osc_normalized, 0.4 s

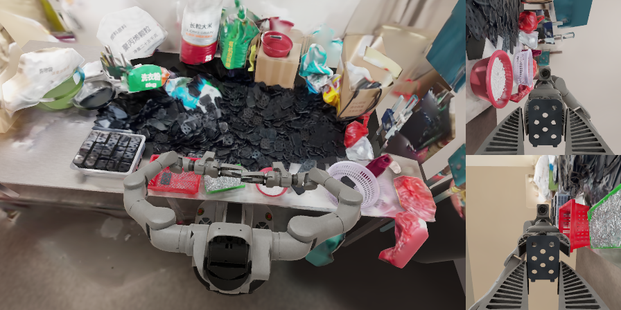R 403 -43 210, -2 100 0, 0 0 -100, 50. L 432 -21 209, -7 -100 -1, -1 -1 100, 70. Camera -196 -19 1346, 54 3 -84, 7 -100 1

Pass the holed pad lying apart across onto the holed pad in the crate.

[-0.002, 0.002, 0.003, 0.000, 0.000, 0.000, 0.23, 0.001, 0.000, 0.014, -0.014, 0.003, -0.002, -0.05]
